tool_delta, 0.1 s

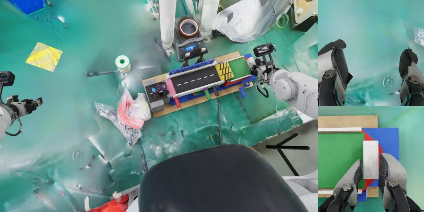R 424 933 403, -21 71 67, 95 -1 31, 22. L -457 760 187, -3 87 50, 100 -1 8, 66. Camera 1044, 0 98 22, 100 0 0

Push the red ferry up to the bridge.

R500496500501500500499 L500500500500500500499
